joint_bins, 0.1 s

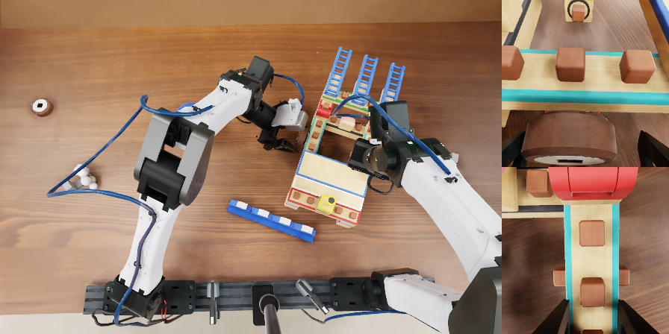R joints 5 82 48 -39 7 25, 294 -247 87, 31 -11 -94, -36 -93 -1, 31. L joints -27 141 106 -47 57 78, 363 -98 56, -32 -79 -53, -93 36 3, 67. Camera 61 29 780, 30 -1 -95, -2 -100 0

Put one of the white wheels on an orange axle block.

128 128 128 128 128 128 0 131 128 133 118 128 134 189
